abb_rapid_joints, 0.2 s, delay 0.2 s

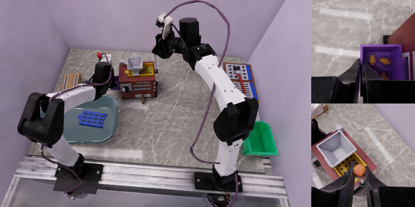R joints 24 114 114 -23 -31 -14, 475 4 304, 50 80 -34, 85 -52 2, 16. L joints -14 98 57 3 -18 -13, 447 237 96, 81 12 -57, 14 -99 0, 3. Camera -104 -37 849, 49 3 -87, 7 -100 1
T_ROB_R: MoveAbsJ [24.0,113.6,113.5,-23.5,-31.2,-13.6], vmax, fine, tool0;
T_ROB_R: g_MoveTo 15.7;
T_ROB_L: MoveAbsJ [-14.2,98.4,57.1,3.3,-18.2,-13.2], vmax, fine, tool0;
T_ROB_L: g_MoveTo 2.9;

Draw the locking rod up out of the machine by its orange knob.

T_ROB_R: MoveAbsJ [22.8,110.6,118.4,-40.2,-28.9,-13.3], vmax, fine, tool0;
T_ROB_R: g_MoveTo 0.0;
T_ROB_L: MoveAbsJ [-14.3,96.8,57.4,3.3,-18.1,-12.7], vmax, fine, tool0;
T_ROB_L: g_MoveTo 0.0;
